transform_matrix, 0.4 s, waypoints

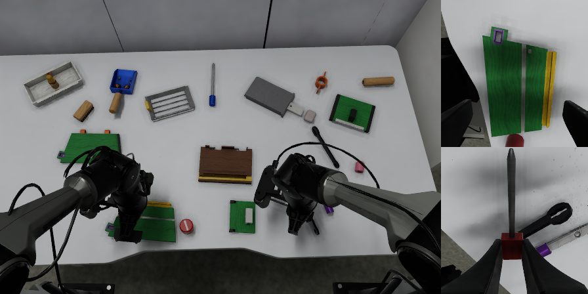R 199 -179 57, -7 -21 -98, 93 -37 1, 19. L 192 188 63, -10 1 -100, 99 -10 -10, 100. Camera 9 2 853, 40 0 -92, -1 -100 -1
right matrix: 0.362 0.930 -0.070 0.199 0.906 -0.368 -0.209 -0.179 -0.220 0.013 -0.975 0.057; gripper: 0.019
left matrix: 0.102 0.990 -0.097 0.192 0.995 -0.101 0.012 0.188 0.002 -0.098 -0.995 0.063; gripper: 0.100

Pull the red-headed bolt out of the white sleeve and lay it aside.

right matrix: 0.667 0.732 -0.135 0.200 0.720 -0.681 -0.136 -0.195 -0.191 -0.007 -0.982 0.062; gripper: 0.000
